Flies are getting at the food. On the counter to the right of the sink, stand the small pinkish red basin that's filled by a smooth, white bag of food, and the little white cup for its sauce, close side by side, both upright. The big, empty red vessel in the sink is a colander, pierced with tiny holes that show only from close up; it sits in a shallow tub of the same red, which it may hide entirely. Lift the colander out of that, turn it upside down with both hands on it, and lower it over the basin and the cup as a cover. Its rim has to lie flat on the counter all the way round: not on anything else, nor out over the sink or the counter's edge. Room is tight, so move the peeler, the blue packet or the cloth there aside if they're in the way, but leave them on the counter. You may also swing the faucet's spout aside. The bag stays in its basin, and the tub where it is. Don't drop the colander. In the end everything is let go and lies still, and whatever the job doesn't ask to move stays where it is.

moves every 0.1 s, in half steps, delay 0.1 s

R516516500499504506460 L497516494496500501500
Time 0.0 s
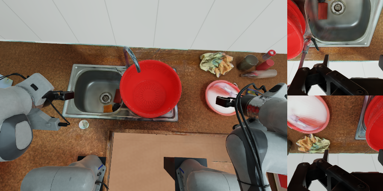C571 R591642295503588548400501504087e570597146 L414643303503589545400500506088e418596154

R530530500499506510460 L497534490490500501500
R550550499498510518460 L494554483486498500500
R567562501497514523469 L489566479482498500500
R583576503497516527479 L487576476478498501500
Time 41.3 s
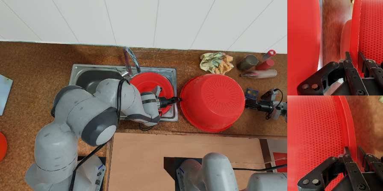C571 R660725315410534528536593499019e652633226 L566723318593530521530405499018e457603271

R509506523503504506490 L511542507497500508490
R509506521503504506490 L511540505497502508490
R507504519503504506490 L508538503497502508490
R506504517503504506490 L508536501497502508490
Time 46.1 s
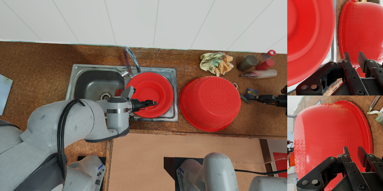C571 R673708318418548530551586500022e650624222 L520704307585548521549413497022e436574240

L479514497495500505500
L482512498497498504500
L488508500
L494504499
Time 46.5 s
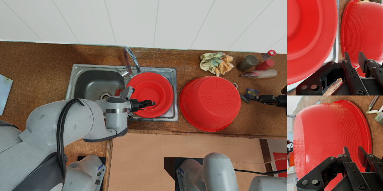C571 R673708317418549530551586499022e650624223 L518705306585549520550414500022e436574240

hold
hold
hold
hold
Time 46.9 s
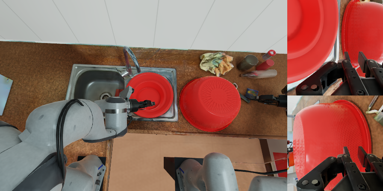C571 R673708317418549530551586499022e650624223 L518705306585549520550414500022e436574239

hold
hold
hold
hold
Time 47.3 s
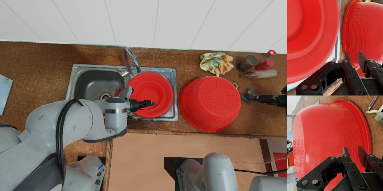C571 R673708317418549530551586499022e650624223 L517705306584550520551414500022e436574239

hold
hold
hold
hold
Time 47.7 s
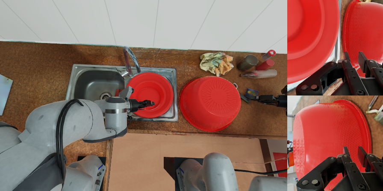C571 R673708317418549529551586499022e650624223 L517705306584550520551414500022e436574239

hold
hold
hold
hold
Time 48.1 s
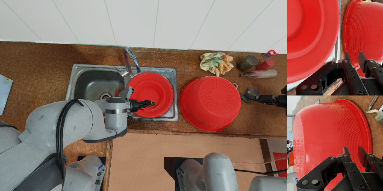C571 R673708317418549529551586500022e650624223 L518705306584550520551414500022e436574239

hold
hold
hold
hold
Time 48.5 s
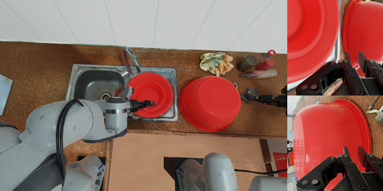C571 R673708317418549529551586500022e650624223 L518706306584550520551414500022e436574239

done
